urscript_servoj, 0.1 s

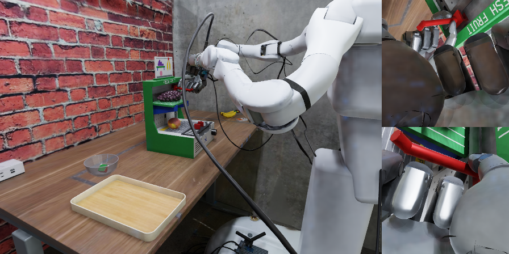R joints 13 -49 -66 -83 136 -49 -46, 658 -52 276, 36 92 -14, 3 14 99, 7, tips -13 -148 241, -14 -163 243, -3 -137 150, 18 -140 143, 34 -152 127. L joints 41 51 24 -137 43 9 -15, 521 9 320, 39 -39 -83, 81 -28 51, 75, tips -55 124 240, -56 211 239, -19 146 142, 0 150 131, 19 159 122. Camera 42 970 418, 45 -85 -28, -88 -47 0
servoj([0.2318, -0.8627, -1.1490, -1.4500, 2.3703, -0.8623, -0.8027]) # right
rq_move(237) # right
set_thumb([-0.013, -0.148, 0.241]) # right
set_index([-0.014, -0.163, 0.243]) # right
set_middle([-0.003, -0.137, 0.150]) # right
set_ring([0.018, -0.140, 0.143]) # right
set_little([0.034, -0.152, 0.127]) # right
servoj([0.7215, 0.8975, 0.4266, -2.3828, 0.7569, 0.1598, -0.2647]) # left
rq_move(51) # left
set_thumb([-0.055, 0.124, 0.240]) # left
set_index([-0.056, 0.211, 0.239]) # left
set_middle([-0.019, 0.146, 0.142]) # left
set_ring([0.000, 0.150, 0.131]) # left
set_little([0.019, 0.159, 0.122]) # left

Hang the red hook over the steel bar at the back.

servoj([0.2341, -0.8513, -1.1518, -1.4312, 2.3594, -0.8666, -0.7934]) # right
rq_move(255) # right
rq_move(43) # left
set_ring([0.000, 0.150, 0.132]) # left
